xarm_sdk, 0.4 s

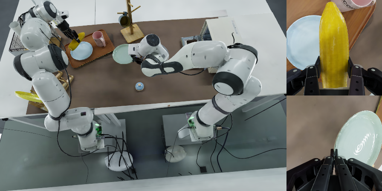R 411 42 140, 30 33 -90, 66 61 44, 4. L 620 461 143, -20 -33 -92, -50 -78 38, 47. Camera -229 14 1065, 37 -2 -93, -8 -100 -2
right.set_servo_cartesian([411.1, 42.5, 139.6, 153.7, -2.0, 134.0])
right.set_gripper_position(35)
left.set_servo_cartesian([619.8, 460.9, 143.3, 157.4, -0.4, -32.4])
left.set_gripper_position(451)

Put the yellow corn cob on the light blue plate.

right.set_servo_cartesian([412.3, 44.3, 140.6, 153.6, -2.0, 134.0])
right.set_gripper_position(0)
left.set_servo_cartesian([623.7, 470.8, 65.7, 158.1, 0.0, -32.9])
left.set_gripper_position(75)
